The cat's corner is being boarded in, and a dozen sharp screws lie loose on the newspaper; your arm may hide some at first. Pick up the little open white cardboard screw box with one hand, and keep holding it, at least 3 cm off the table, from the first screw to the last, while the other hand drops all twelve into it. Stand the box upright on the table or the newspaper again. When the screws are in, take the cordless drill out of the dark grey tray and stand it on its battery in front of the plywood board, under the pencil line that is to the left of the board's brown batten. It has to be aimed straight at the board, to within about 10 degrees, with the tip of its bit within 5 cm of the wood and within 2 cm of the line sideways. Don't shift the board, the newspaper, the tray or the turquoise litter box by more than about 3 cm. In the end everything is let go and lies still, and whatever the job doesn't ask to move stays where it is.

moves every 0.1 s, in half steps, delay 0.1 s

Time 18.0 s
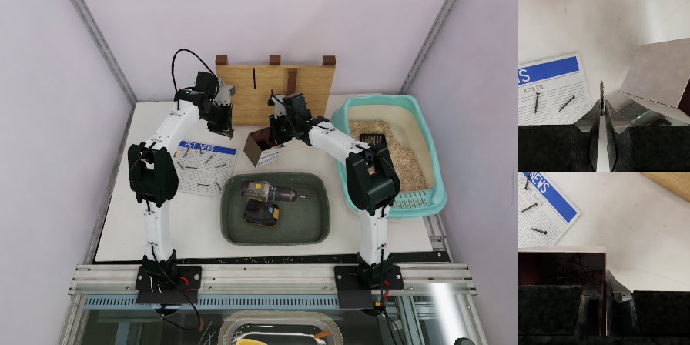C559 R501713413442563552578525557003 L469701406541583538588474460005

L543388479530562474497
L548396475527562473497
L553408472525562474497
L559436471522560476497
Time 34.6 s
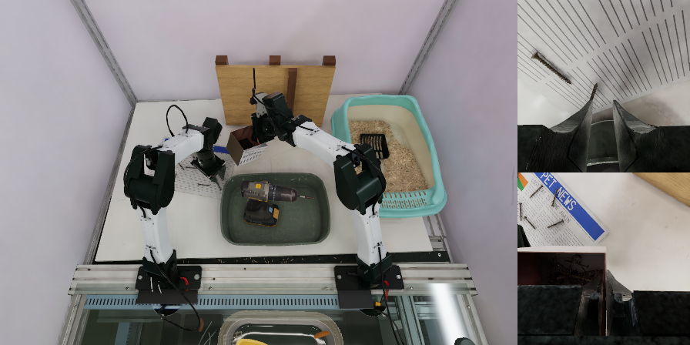C559 R486712413441561553578526558003 L457734379493600501567504574023

R505510502 L495500489494494505500
R503494501 L495500489494494505500
R498488501 L496500491495496504500
R497488499 L496498495
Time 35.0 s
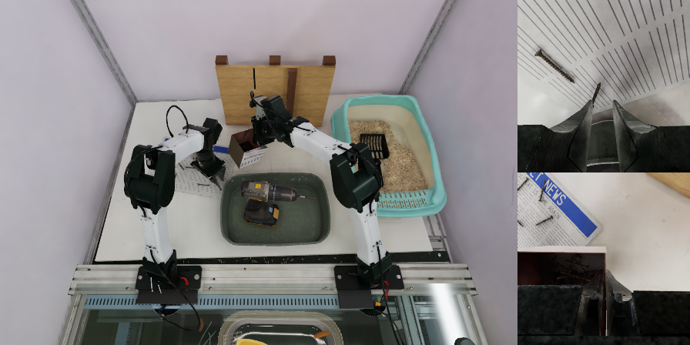C559 R487714413443563553579524556003 L457735378492600498566507575023

R497490499 L498496501
R498494496 L499496503
R499494498 L500496504
R499494498 L503496505
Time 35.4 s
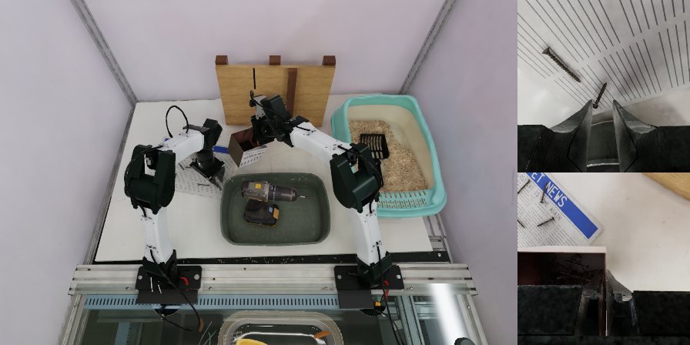C559 R486714413443563553579524556003 L456735377490600497565508576023

R499494498 L503496505
R499494498 L503496505
R499494498 L502498504
R499494498
